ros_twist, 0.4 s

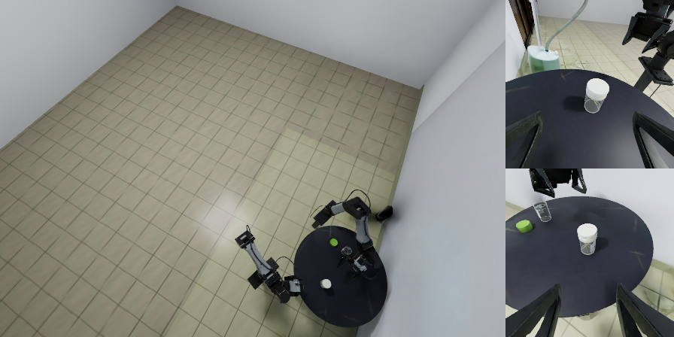R 195 -199 528, 54 70 -46, 79 -61 1, 60. L 320 51 526, 1 -95 -32, -99 -5 14, 98. Camera 40 -434 2056, -36 30 -88, 65 76 0

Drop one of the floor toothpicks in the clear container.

right_twist: {linear: {x: 0.000, y: 0.000, z: 0.000}, angular: {x: 0.00, y: 0.00, z: 0.00}}
right_gripper: {position: 0.060}
left_twist: {linear: {x: 0.015, y: 0.126, z: -0.018}, angular: {x: 0.01, y: 0.26, z: 0.43}}
left_gripper: {position: 0.098}
